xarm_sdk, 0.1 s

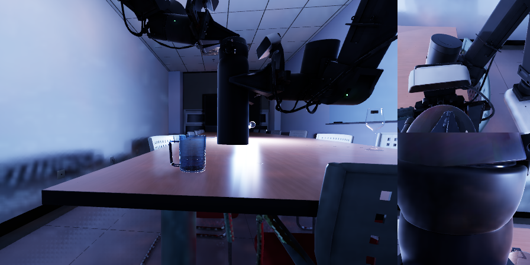R 335 -69 209, -3 100 3, 100 3 -3, 67. L 334 -68 312, -20 -95 -24, -98 20 2, 0. Camera -63 -7 118, 100 2 -2, 2 -100 0
right.set_servo_cartesian([334.7, -69.2, 209.2, -36.9, -87.5, -51.5])
right.set_gripper_position(651)
left.set_servo_cartesian([334.3, -68.4, 311.7, 174.4, -76.1, -96.0])
left.set_gripper_position(0)

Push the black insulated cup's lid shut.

right.set_gripper_position(257)
left.set_servo_cartesian([334.3, -67.4, 314.5, 175.9, -75.9, -97.3])
